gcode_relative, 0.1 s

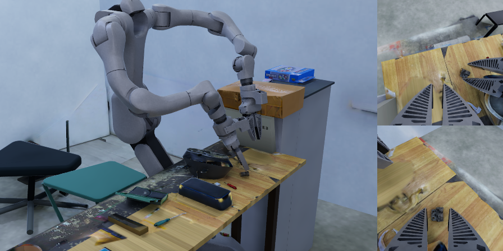R 526 -6 55, 39 23 -89, 53 -85 1, 50. L 548 115 142, 25 -17 -95, -56 -83 0, 22. Camera 882 -1666 849, -33 88 -34, 94 35 0

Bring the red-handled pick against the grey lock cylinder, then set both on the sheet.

T1 G91 G1 X-4.5 Y-2.9 Z18.4 A1.7 B-2.4 C0.0 S52.3
T2 G91 G1 X0.0 Y0.0 Z0.0 A0.0 B0.0 C0.0 S22.8
